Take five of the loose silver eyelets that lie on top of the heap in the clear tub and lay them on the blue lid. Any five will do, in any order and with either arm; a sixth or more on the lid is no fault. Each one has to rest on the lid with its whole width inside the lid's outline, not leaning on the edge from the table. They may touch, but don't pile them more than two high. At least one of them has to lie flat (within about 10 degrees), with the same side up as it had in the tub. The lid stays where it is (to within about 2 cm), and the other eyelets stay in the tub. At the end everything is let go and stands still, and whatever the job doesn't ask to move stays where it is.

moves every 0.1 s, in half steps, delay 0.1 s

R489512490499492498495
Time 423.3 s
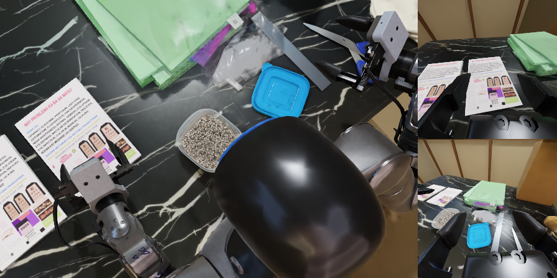C576 R548680336415526546548501588082e579688277 L447705295451534580586501552082e495695225

R478524481499484496495
R459548463500470492490
R445564450501458487490e506490467
R427582437500448485490e508488469
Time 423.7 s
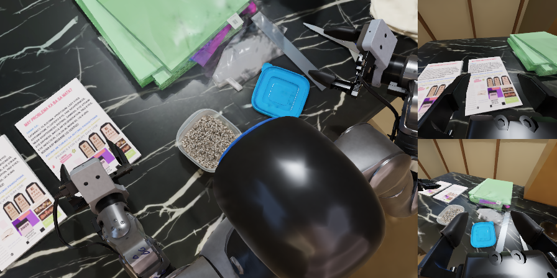C576 R542689329410532529531501595069e578688274 L447705295451534580586501552082e495695225

R415588430502440485490
R414584434503440489490
R421582436501440487490
R432572446501444487490e512498536
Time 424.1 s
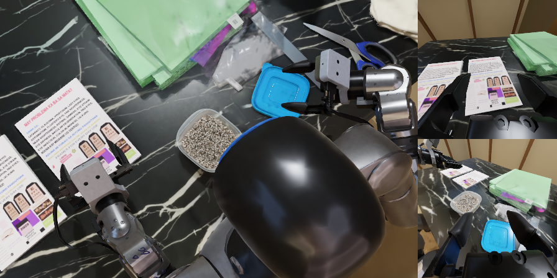C576 R529702320407538502502500600057e579687273 L447705295451534580586501552082e495695225

R441564451501448487490e517492547
R451548465500464492490
R458536474497478497490
R476520486499490498490
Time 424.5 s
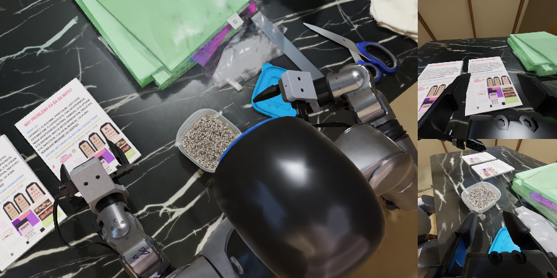C576 R521711313412544479478502598043e580687279 L447705295451534580586501552082e495695225

R488508493502496499490e505496509
R494500500502498501490e508494506
R494496500503498503490
R496494499501500504490
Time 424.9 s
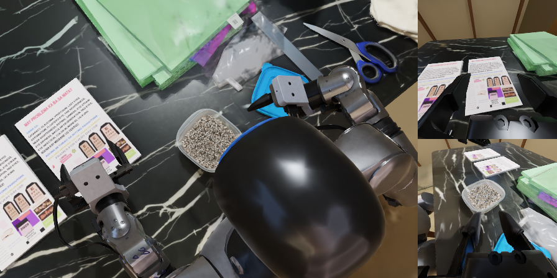C576 R520713312413545478476502597028e580687280 L447705295451534580586501552082e495695225

R496494501503500503490
R496494501501500502490
R498496501501500502491
R498496501500500500494
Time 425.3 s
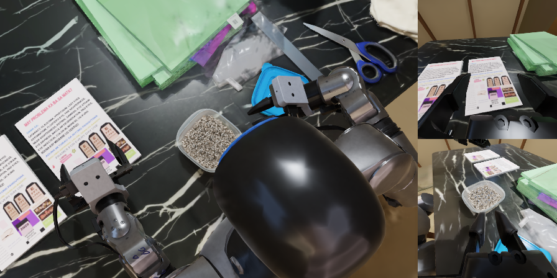C576 R520713312413544478476502597014e580687280 L447705295451534580586501552082e495695225

hold
hold
hold
hold
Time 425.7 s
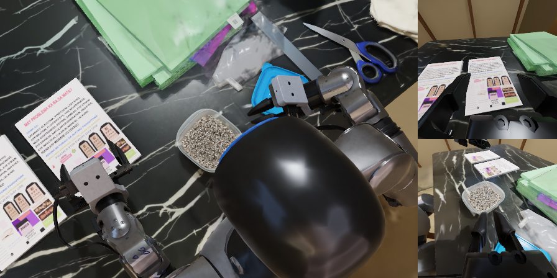C576 R520712312413544478476502597012e580687281 L447705295451534580586501552082e495695225

R489502489506486492500
R476502480512474482500
R459510461520454466500
R449518447524442456500e481490600
R454530446526434452500e465484615
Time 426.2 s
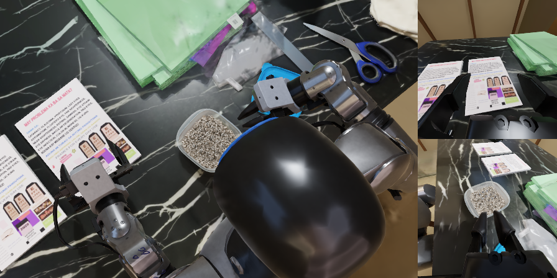C576 R512712308427559465454496589012e577687290 L447705295451534580586501552082e495695225

R466542451525436448500
R482546463518452458500
R498548478512466466500
R510536489505484480500e486488526
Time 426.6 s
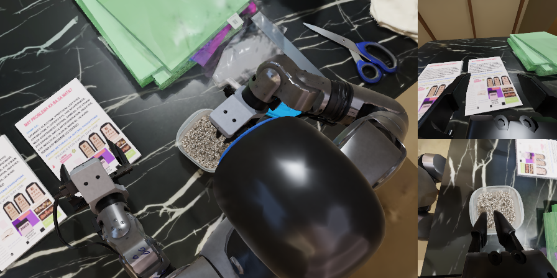C576 R507718301457578455427500568012e570685306 L447705295451534580586501552082e495695225

R506518500504494491500e497488519
R502506501
R494500502
R495498505
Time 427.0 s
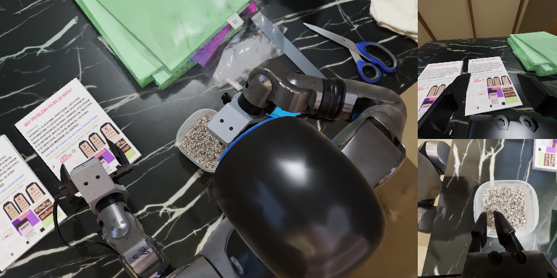C576 R508720301462580454425502566012e569684308 L447705295451534580586501552082e495695225

R497498505
R497500505
hold
hold
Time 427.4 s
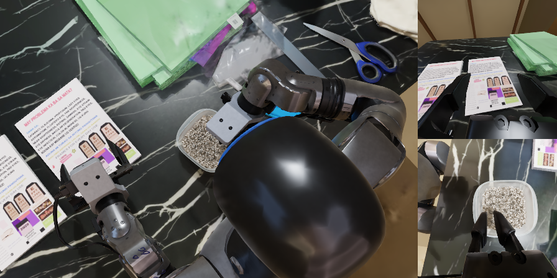C576 R508720301462581455425502566012e569684308 L447705295451534580586501552082e495695225

hold
hold
R498502501
R498506501
R500512500
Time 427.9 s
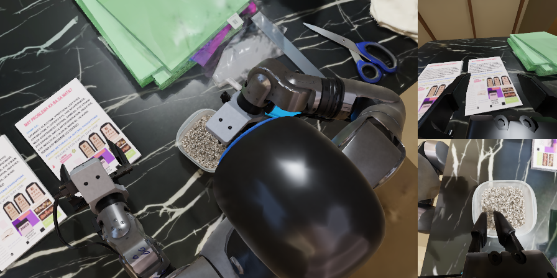C576 R508721301462580455425502566012e568684308 L447705295451534580586501552082e495695225

R500514500
R502514499e505490509
R503512497e503488512
R505508495
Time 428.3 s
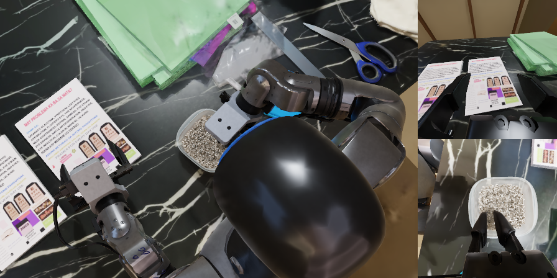C576 R508722302461581456425500566012e569683309 L447705295451534580586501552082e495695225

R502506493
R503506497
R505506497
R505506497
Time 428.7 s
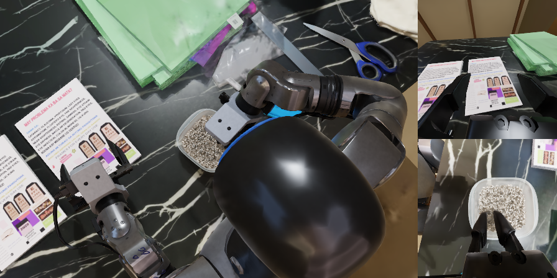C576 R507722302461580455425500566012e569682310 L447705295451534580586501552082e495695225

R505506497
R505506497
R505506497
R505506497
R505506497
R505504497
R506500498
R506500498499500496495
R505502497499500496495
R503502497499500498495
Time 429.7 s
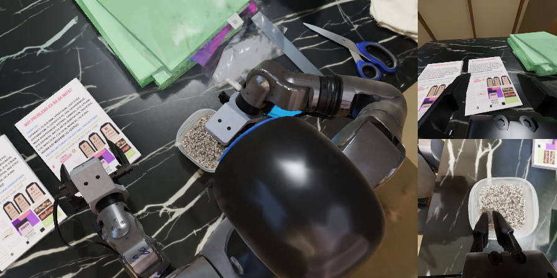C576 R507722302461581455425501566006e569682310 L447705295451534580586501552082e495695225

R503502497499500498495
R503502497
R504500499
R504502499500500500505
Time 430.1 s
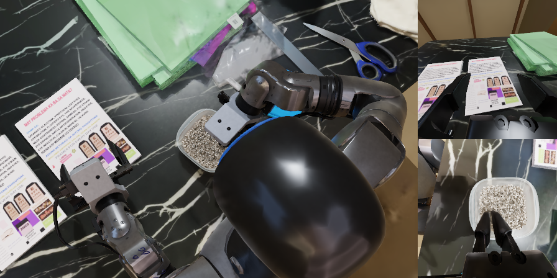C576 R507722302461581455425501566005e569682310 L447705295451534580586501552082e495695225

hold
hold
hold
hold
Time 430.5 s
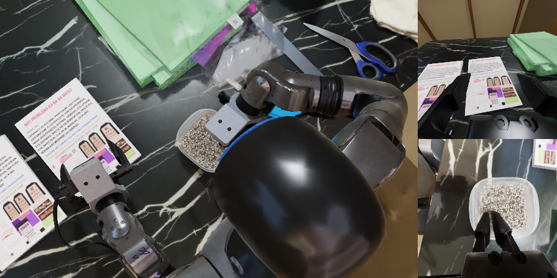C576 R508722302461581456425500566005e569682310 L447705295451534580586501552082e495695225

R499484498
R499470496
R500452500500508500500
R500442508501518502500
R530452533501532502500
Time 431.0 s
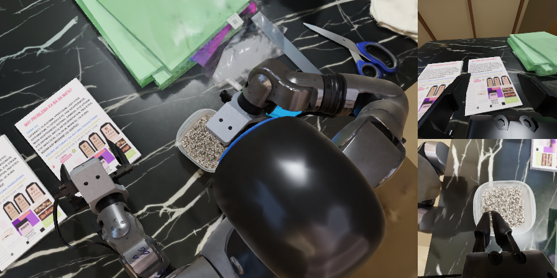C576 R509716302460581458430503571005e573680309 L447705295451534580586501552082e495695225

R556466555501540504500e571462481
R578486576503548503500e589456460
R577492587505550509500
R569508587507552511500
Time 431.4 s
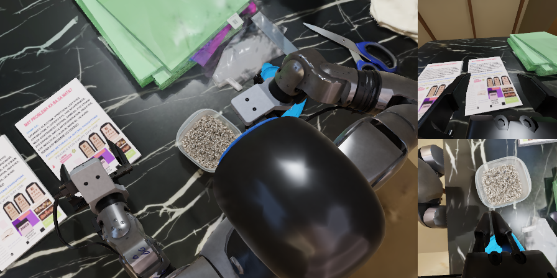C576 R523716310453582466449507586005e582675304 L447705295451534580586501552082e495695225

R563518589508552508500
R549528574508546506500
R543538561507544504500
R530542542505532503500
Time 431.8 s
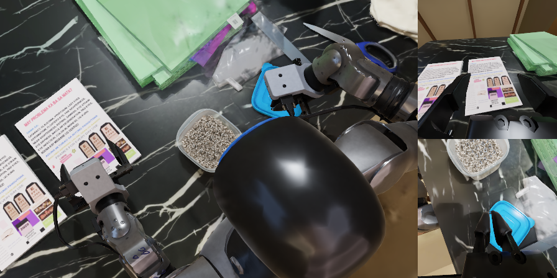C576 R533721321444581483476504597005e588675296 L447705295451534580586501552082e495695225

R520542530504520501500
R511534520504508501500
R505528509
R501514504
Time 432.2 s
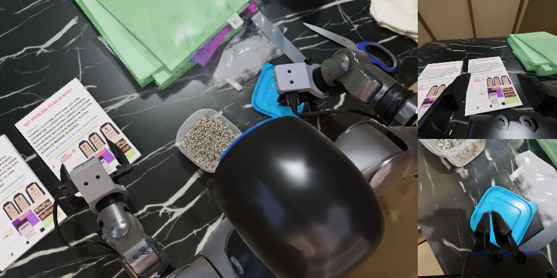C576 R536728325442581489485503599005e588677293 L447705295451534580586501552082e495695225

R499506502
R499500502502500499514
R499500502502500499510
R499498502502500501505
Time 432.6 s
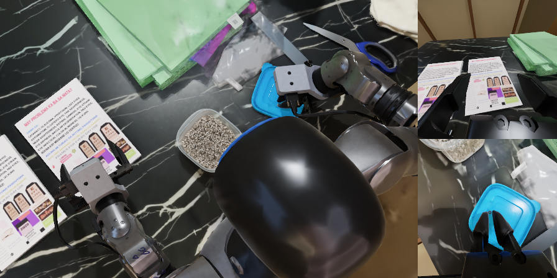C576 R536729325443581489485503599015e587677293 L447705295451534580586501552082e495695225

R497498503
R497498503
hold
hold
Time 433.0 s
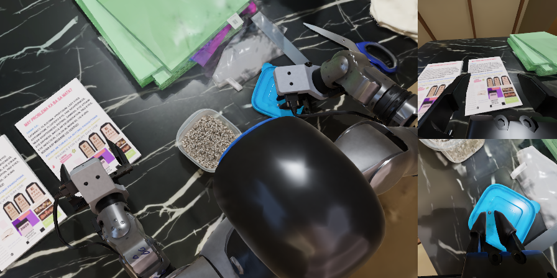C576 R536729325442581490485502599015e587677293 L447705295451534580586501552082e495695225

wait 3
R501482502
R500464500
R477440485499490498500
R455428473498480501500
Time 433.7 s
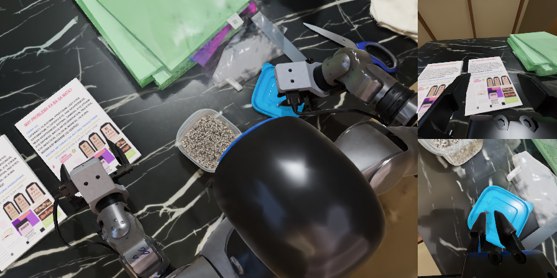C576 R535724325442581490484500599015e587676296 L447705295451534580586501552082e495695225

R418432449498466501500
R395446433496458499500
R383472418495452495500
R389494410492450492500
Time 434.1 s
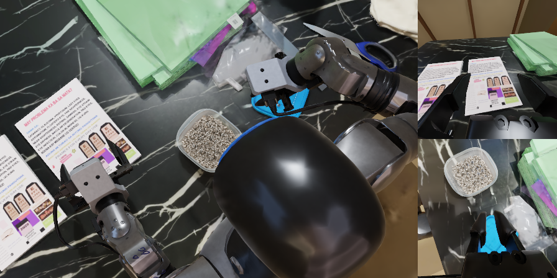C576 R516711318443579479461496592015e579676305 L447705295451534580586501552082e495695225

R404516414493450489500
R419528422495448489500
R441542441497454488500
R451546455497458490500
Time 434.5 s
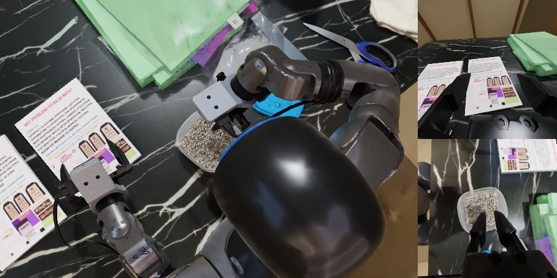C576 R497714305455580460433500575015e562680315 L447705295451534580586501552082e495695225

R472546472498472494500
R483540484501482496500
R496524493501490498500
R497510497
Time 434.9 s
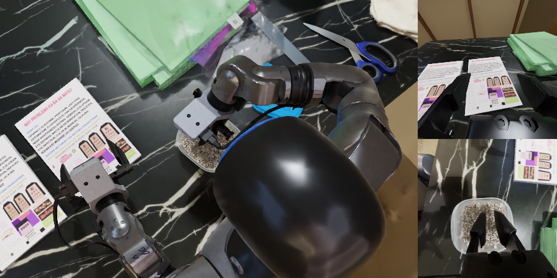C576 R495720302461580455426503568015e556681316 L447705295451534580586501552082e495695225

hold
hold
hold
hold
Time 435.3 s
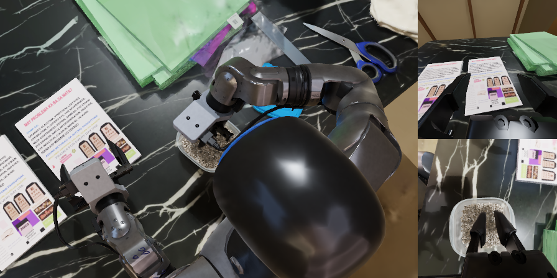C576 R495720302462580455426502567015e556681316 L447705295451534580586501552082e495695225

hold
hold
hold
R499504498
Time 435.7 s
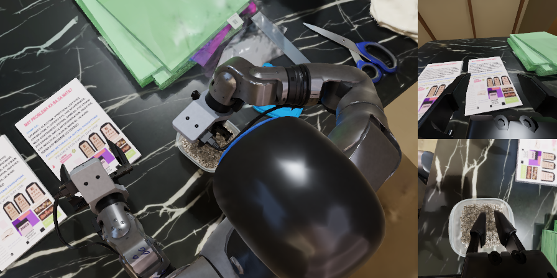C576 R495720302462581455425502566015e556681316 L447705295451534580586501552082e495695225

R499508498
R498512499
R499514498
R501512498
R501512498
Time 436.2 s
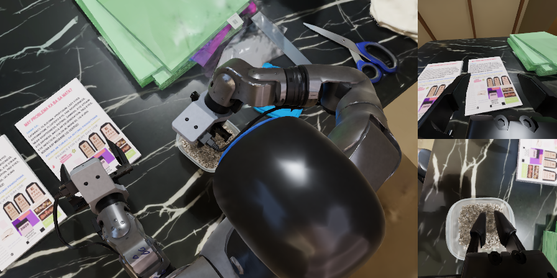C576 R494722302462581455425502566015e555682316 L447705295451534580586501552082e495695225

R501508498
R501506498
R501504498498502501495
R501504498498502501495
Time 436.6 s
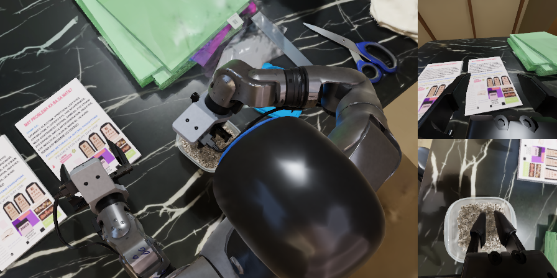C576 R494722302462581455425501566012e556682315 L447705295451534580586501552082e495695225

R501502498500500500494
R501502498499500498495
R502502499499502498495
hold
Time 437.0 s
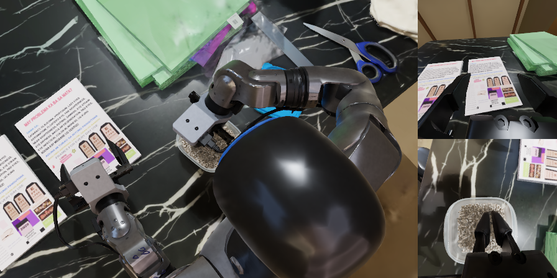C576 R494722302461581455425501566005e556682315 L447705295451534580586501552082e495695225

hold
hold
R502502499500500500505
hold
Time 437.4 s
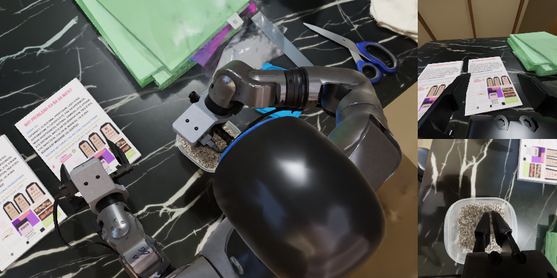C576 R494722302461581455425501567005e556682315 L447705295451534580586501552082e495695225

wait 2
R500484500
R502466499
R511448510500508500500
R517438518501516502500
R553452542499530504500
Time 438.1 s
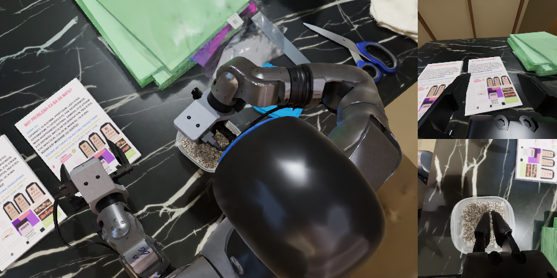C576 R496717304461582458429502570005e560680315 L447705295451534580586501552082e495695225

R583468561499538504500
R603484582502546506500
R599484590505546511500
R592498589507548511500
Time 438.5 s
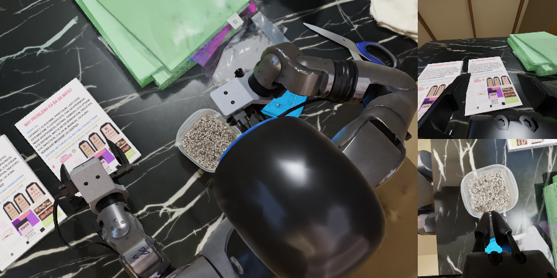C576 R519717315452582469454506589005e577676309 L447705295451534580586501552082e495695225

R583506592509548510500
R567520581508546508500
R558528569508542506500
R540536549506530507500
